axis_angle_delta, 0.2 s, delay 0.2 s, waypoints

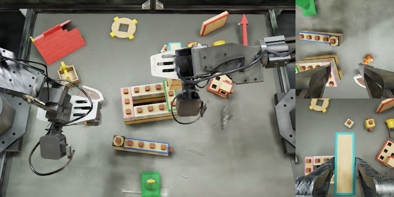R 91 -58 221, 49 10 -87, 11 -99 -5, 31. L -44 159 148, -2 -29 -96, 8 95 -29, 47. Camera -267 12 839, 38 0 -92, 1 -100 0

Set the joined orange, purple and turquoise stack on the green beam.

right position: -2.4 0.4 -2.6; rotation: -0.79 -0.14 0.60 3.1; gripper: 0.0
left position: 0.0 0.0 1.6; rotation: 0.00 0.34 0.94 15.8; gripper: 4.7
